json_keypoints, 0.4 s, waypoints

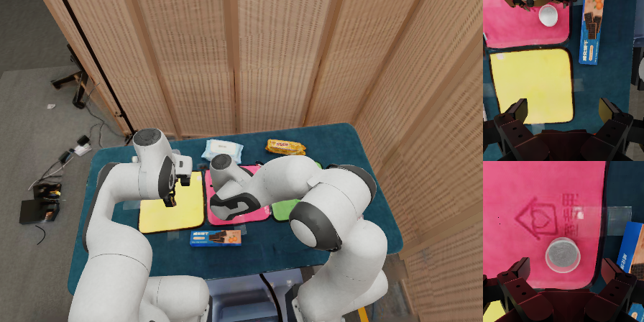R 384 83 90, -1 0 -100, -100 -9 1, 85. L 337 255 310, 1 1 -100, -100 -2 -1, 85. Camera -100 25 1194, 53 -1 -85, -4 -100 -1
{"right": {"points": [386.1, 83.0, 210.0, 436.7, 88.0, 89.3, 332.1, 78.7, 90.8]}, "left": {"points": [335.7, 253.6, 429.8, 284.8, 254.1, 309.2, 389.7, 255.7, 310.5]}}

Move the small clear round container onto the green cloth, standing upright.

{"right": {"points": [386.4, 92.8, 152.2, 438.0, 97.3, 31.9, 333.5, 88.2, 32.5]}}
